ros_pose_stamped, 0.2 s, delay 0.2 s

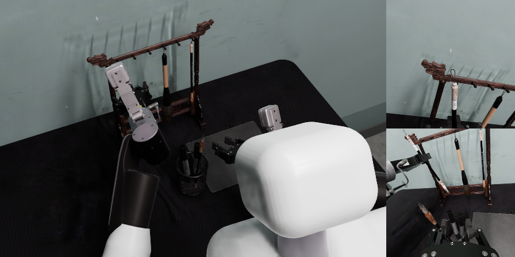R 427 -74 226, 88 39 -27, 32 -91 -27, 35. L 634 99 285, 96 -6 -26, 1 -97 25, 8. Camera -249 264 1179, 60 -23 -76, -36 -93 -1
right_pose: {position: {x: 0.4271, y: -0.0735, z: 0.2263}, orientation: {x: -0.795, y: -0.051, z: -0.568, w: 0.207}}
right_gripper: {position: 0.0352}
left_pose: {position: {x: 0.6345, y: 0.0990, z: 0.2850}, orientation: {x: 0.790, y: 0.079, z: 0.601, w: 0.098}}
left_gripper: {position: 0.0076}

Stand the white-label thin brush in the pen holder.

right_pose: {position: {x: 0.4519, y: -0.0741, z: 0.2717}, orientation: {x: -0.773, y: 0.058, z: -0.554, w: 0.304}}
right_gripper: {position: 0.0357}
left_pose: {position: {x: 0.6171, y: 0.0887, z: 0.3288}, orientation: {x: 0.767, y: 0.164, z: 0.581, w: 0.218}}
left_gripper: {position: 0.0000}
